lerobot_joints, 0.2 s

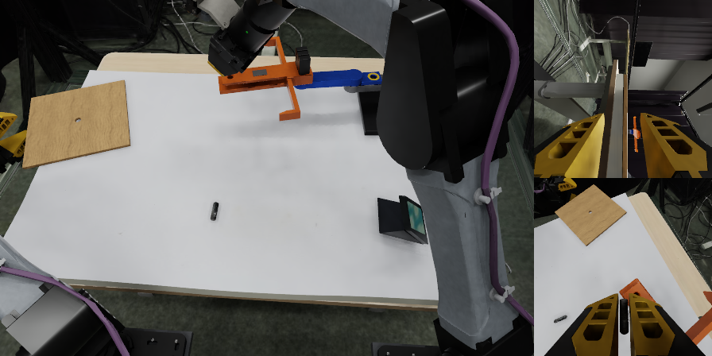R joints 33 128 120 -49 -20 -27, 437 117 156, 24 56 -79, 91 -41 -1, 8. L joints 56 160 93 63 84 -88, 421 563 -1, 89 -46 -1, 2 2 100, 40. Camera -85 -3 556, 58 6 -81, 6 -100 -3
{"right_j1.pos": 32.8, "right_j2.pos": 127.7, "right_j3.pos": 119.7, "right_j4.pos": -49.5, "right_j5.pos": -19.8, "right_j6.pos": -27.3, "right_grip.pos": 9, "left_j1.pos": 56.3, "left_j2.pos": 160.1, "left_j3.pos": 93.2, "left_j4.pos": 63.3, "left_j5.pos": 83.7, "left_j6.pos": -88.3, "left_grip.pos": 43}

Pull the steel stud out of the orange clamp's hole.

{"right_j1.pos": 35.9, "right_j2.pos": 106.4, "right_j3.pos": 91.0, "right_j4.pos": -35.4, "right_j5.pos": -11.3, "right_j6.pos": -15.9, "right_grip.pos": 0, "left_j1.pos": 56.3, "left_j2.pos": 160.1, "left_j3.pos": 93.2, "left_j4.pos": 63.3, "left_j5.pos": 83.7, "left_j6.pos": -88.3, "left_grip.pos": 44}
